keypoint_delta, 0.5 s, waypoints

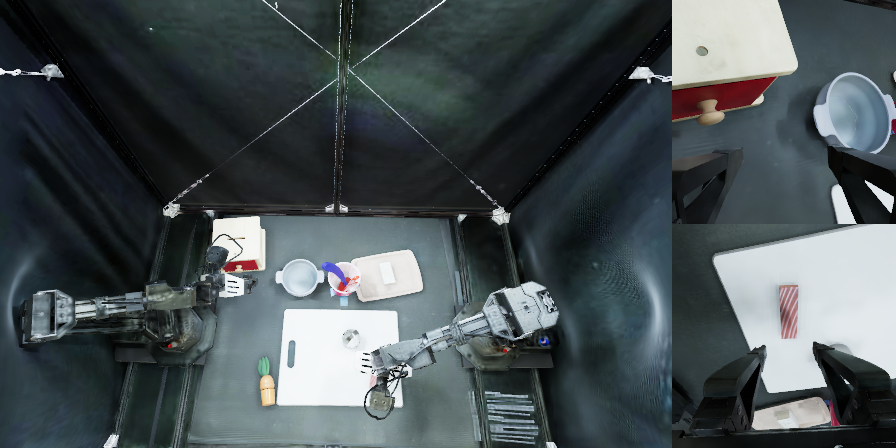R 148 1138 112, 1 100 -2, -99 1 16, 52. L -246 1100 352, 46 75 47, 89 -41 -21, 62. Camera 1212, 2 90 44, 100 -2 0

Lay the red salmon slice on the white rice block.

R495510483504500501496499503 L500500500500500500500500500
